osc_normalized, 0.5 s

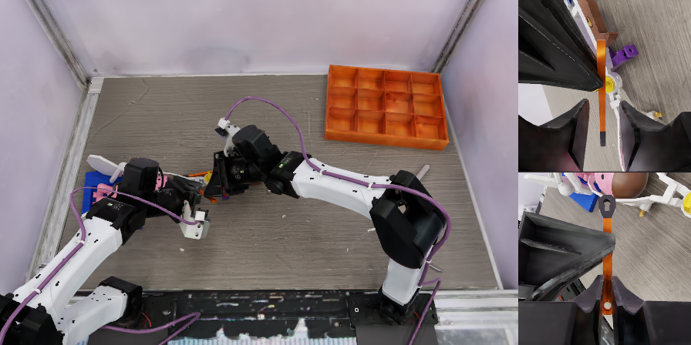R 250 117 150, 21 80 -56, 48 -58 -66, 9. L 255 150 135, 37 -70 -61, -63 29 -72, 29. Camera -162 -9 962, 49 1 -87, -1 -100 -2

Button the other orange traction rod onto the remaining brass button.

[0.000, 0.000, 0.000, 0.000, 0.000, 0.000, 1.00, 0.003, -0.002, 0.004, -0.001, -0.007, -0.003, 1.00]
